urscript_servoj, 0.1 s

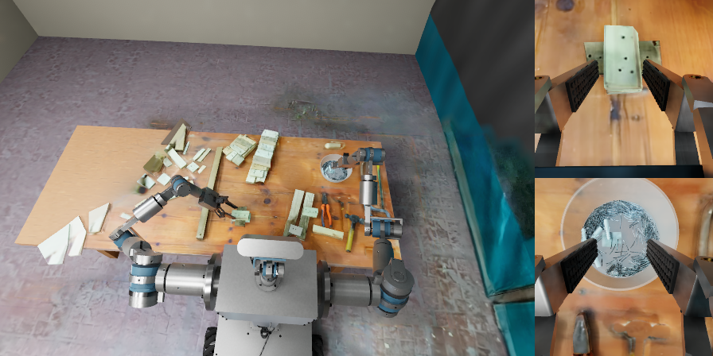R joints 156 -77 -101 -54 18 94 -1, 693 -354 101, 41 1 -91, 4 -100 0, 56. L joints -115 -53 134 -108 -72 72 48, 413 192 51, -2 -62 -79, -100 3 1, 51. Camera -159 -1 1385, 51 2 -86, 6 -100 1
servoj([2.7270, -1.3354, -1.7687, -0.9359, 0.3213, 1.6477, -0.0205]) # right
rq_move(103) # right
servoj([-2.0011, -0.9165, 2.3358, -1.8924, -1.2551, 1.2561, 0.8327]) # left
rq_move(115) # left

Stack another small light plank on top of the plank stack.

servoj([2.7208, -1.3317, -1.7679, -0.9313, 0.3286, 1.6449, -0.0336]) # right
rq_move(98) # right
servoj([-2.0499, -0.9015, 2.3248, -1.9359, -1.2892, 1.3008, 0.7779]) # left
rq_move(54) # left
